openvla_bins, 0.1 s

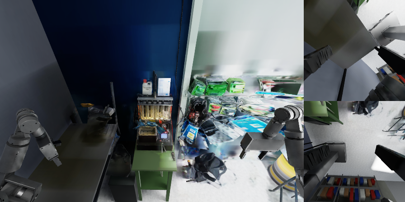R 536 301 708, -2 83 56, 100 3 0, 96. L -524 309 717, 3 84 54, 72 35 -59, 96. Base. Camera 1031, -1 -83 -55

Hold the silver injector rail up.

128 128 128 128 128 128 255 128 128 128 128 128 128 255 132 127 128
